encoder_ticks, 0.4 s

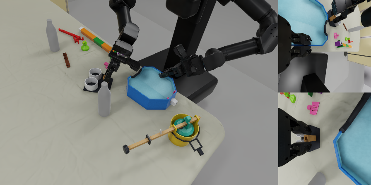R joints -51 -4 81 -62 57 23 80, 486 -22 43, 23 -25 -94, 74 68 0, 28. L joints 32 62 -15 -123 8 10 -36, 202 156 80, 12 -69 -71, -99 -17 0, 5. Camera 989 687 865, -52 -46 -72, -75 65 13
1467,2006,2975,1346,2697,2304,2953,28,2416,2759,1880,654,2139,2164,1633,5

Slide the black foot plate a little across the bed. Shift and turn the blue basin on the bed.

1468,2007,2976,1347,2696,2302,2952,0,2413,2771,1880,682,2136,2117,1608,0
